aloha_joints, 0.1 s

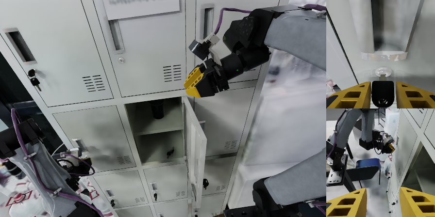R joints 5 74 84 -79 -64 -68, 216 -63 547, 8 91 -41, 100 -8 2, 30. L joints 45 140 36 75 42 19, 358 429 148, 93 -2 -36, -1 -100 3, 21. Camera -140 22 727, 83 -2 -56, -9 -99 -10
[0.779, 2.450, 0.636, 1.307, 0.735, 0.330, 0.23, 0.086, 1.288, 1.460, -1.376, -1.114, -1.183, 0.32]

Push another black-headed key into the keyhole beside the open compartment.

[0.762, 2.442, 0.668, 1.337, 0.757, 0.334, 0.00, 0.086, 1.288, 1.460, -1.376, -1.114, -1.183, 0.32]
